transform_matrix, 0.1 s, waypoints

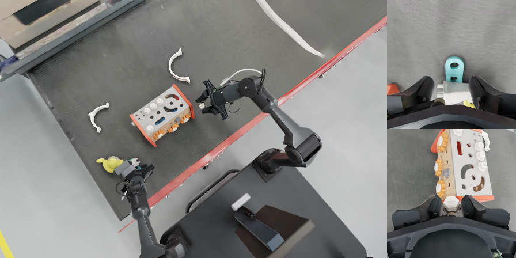R 361 -167 232, 40 55 -74, 91 -12 41, 29. L 339 218 55, 36 -3 -93, 0 100 -3, 48. Camera 165 47 1021, 18 -15 -97, -64 -77 1
right matrix: -0.137 0.907 0.398 0.361 0.829 -0.115 0.548 -0.167 0.542 0.405 -0.736 0.232; gripper: 0.029
left matrix: -0.931 -0.004 0.364 0.339 -0.016 0.999 -0.029 0.218 -0.364 -0.032 -0.931 0.055; gripper: 0.048

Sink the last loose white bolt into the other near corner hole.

right matrix: 0.126 0.890 0.439 0.401 0.668 -0.403 0.626 -0.140 0.734 0.214 -0.645 0.250; gripper: 0.000
left matrix: -0.940 0.017 0.342 0.337 0.014 1.000 -0.011 0.223 -0.342 -0.005 -0.940 0.043; gripper: 0.049
